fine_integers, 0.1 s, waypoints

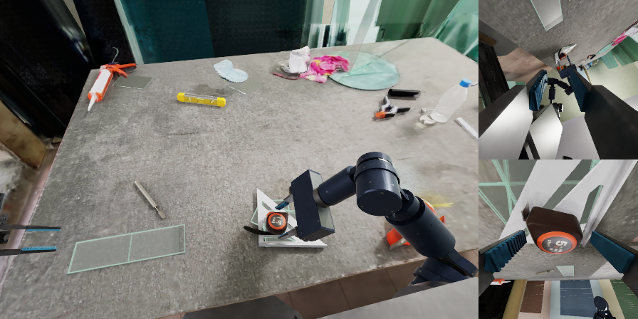R 395 -190 54, 11 47 -88, -98 22 0, 84. L 374 303 252, 1 -88 -47, 87 -23 43, 30. Base. Head -11 52. Camera 152 -17 681, 61 -12 -78, -20 -98 0
39465,-18972,5413,-16999,21191,4294,8427,37421,30347,25164,18330,10803,-6365,3015,0,0,0,-2002,9005

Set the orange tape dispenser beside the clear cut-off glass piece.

38046,-25827,10413,-16994,21168,4340,7828,37433,30348,25168,18375,10735,-6277,3020,0,0,3,-1993,8923
